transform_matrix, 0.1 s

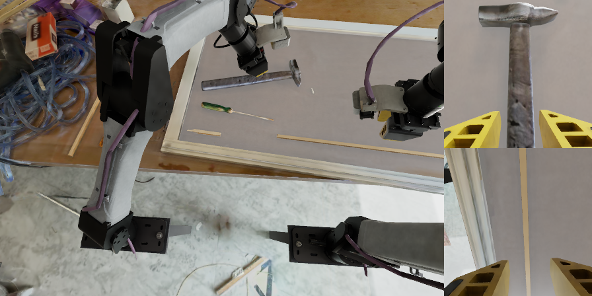R 251 -330 127, -1 1 -100, 100 -10 -1, 32. L 462 -75 71, 9 -52 -85, -98 -20 1, 30. Camera 27 -8 545, 35 6 -93, 5 -100 -4
right matrix: 0.098 0.995 -0.009 0.251 0.995 -0.098 0.006 -0.330 0.005 -0.010 -1.000 0.127; gripper: 0.032
left matrix: 0.174 -0.980 0.092 0.462 -0.830 -0.196 -0.522 -0.075 0.530 0.014 -0.848 0.071; gripper: 0.030

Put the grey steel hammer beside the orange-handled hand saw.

left matrix: 0.165 -0.982 0.090 0.463 -0.831 -0.188 -0.524 -0.076 0.531 0.012 -0.847 0.065; gripper: 0.050
